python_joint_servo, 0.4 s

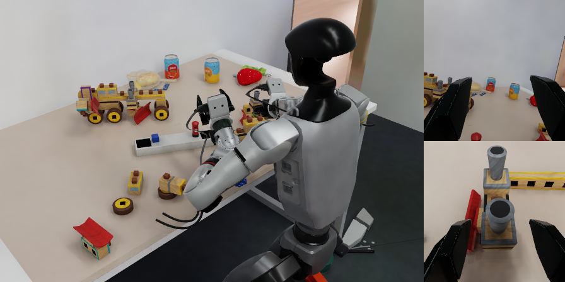R joints -27 -49 29 -32 85 15 -78, 327 -182 77, 82 -28 -50, -38 -92 -11, 59. L joints -29 54 -49 -35 -40 -24 41, 305 61 217, 85 -34 40, -43 -89 17, 58. Camera -525 738 754, 65 -54 -54, -64 -77 -1
right.servo_j([-0.466, -0.859, 0.500, -0.554, 1.481, 0.263, -1.364])
right.gripper.move(0.059)
left.servo_j([-0.503, 0.935, -0.862, -0.612, -0.693, -0.415, 0.713])
left.gripper.move(0.058)

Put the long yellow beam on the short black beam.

right.servo_j([-0.592, -1.170, 0.487, -0.747, 1.802, 0.162, -1.447])
right.gripper.move(0.083)
left.gripper.move(0.059)
